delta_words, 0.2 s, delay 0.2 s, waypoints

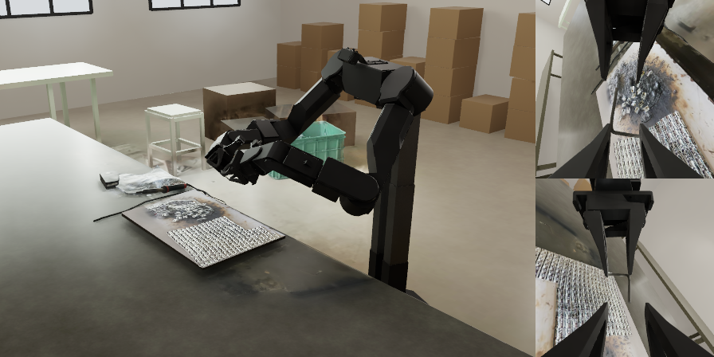R -147 615 1779, 9 4 -100, -71 -70 -9, 35. L -122 613 1713, -66 50 56, 68 70 19, 28. Camera 803, 0 34 94, 100 0 0

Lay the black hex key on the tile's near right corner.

R right 3 near 14 tipaway 0 open 1 L away 1 tipaway 0 close 7
